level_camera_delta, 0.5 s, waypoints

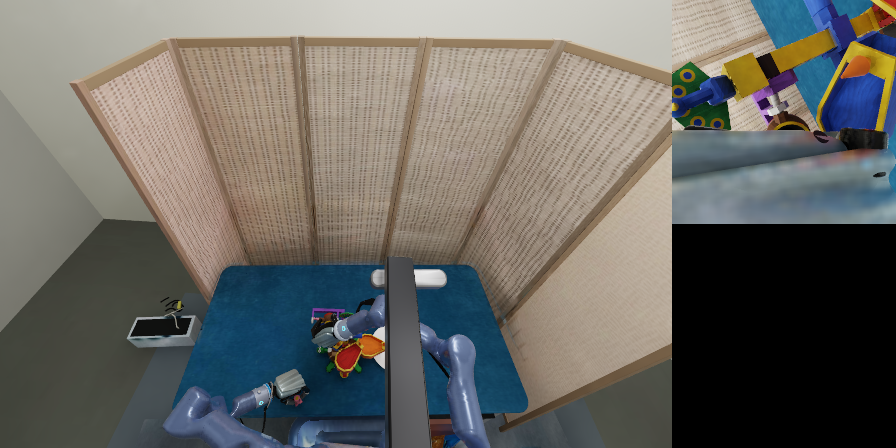R -19 1005 480, 17 49 85, -48 80 -37, 34, tips -33 84 130, -32 138 133, -28 83 92, -42 84 79, -72 97 93. L -146 1253 291, 26 88 -41, 84 0 54, 21, tips 17 83 123, 14 127 125, 15 85 84, 29 85 71, 58 99 87. Camera 1302, 0 72 70, 100 0 0

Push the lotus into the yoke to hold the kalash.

R499503499498500489466t500499500 L500500500501500500479t500500500i500500500l500500500
